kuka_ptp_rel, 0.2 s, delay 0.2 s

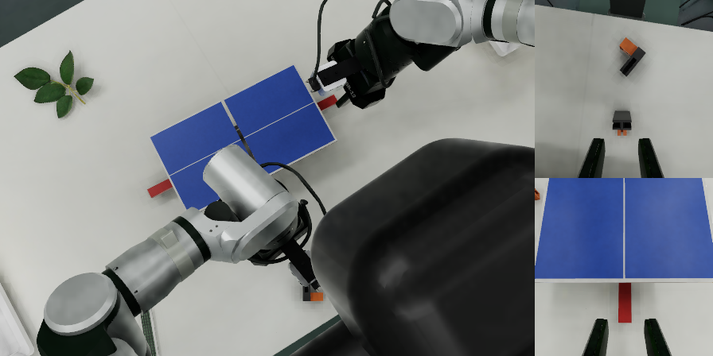R joints -54 -56 67 -69 68 -41 7, 357 -202 76, 5 52 -85, 99 -10 0, 30. L joints -69 29 -81 -90 -112 -73 5, 203 26 87, -26 -3 -97, -10 100 0, 29. Camera 156 80 1167, 13 -9 -99, -56 -83 0

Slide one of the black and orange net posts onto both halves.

R: GRIP(30.3)
L: PTP_REL {A1 0.80, A2 -1.14, A3 -0.81, A4 2.35, A5 -0.68, A6 1.26, A7 1.33}
L: GRIP(39.5)
